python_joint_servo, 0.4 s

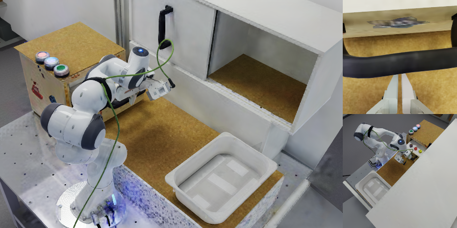R joints 27 -44 -10 -154 5 117 -22, 134 -317 146, 24 -5 -97, -9 -100 3, 6. Camera -920 620 1294, 49 -58 -65, -73 -68 5
arm.servo_j([0.474, -0.769, -0.180, -2.687, 0.089, 2.034, -0.378])
arm.gripper.move(0.006)

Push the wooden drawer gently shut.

arm.servo_j([0.574, -0.611, -0.083, -2.603, 0.192, 2.114, -0.260])
arm.gripper.move(0.000)
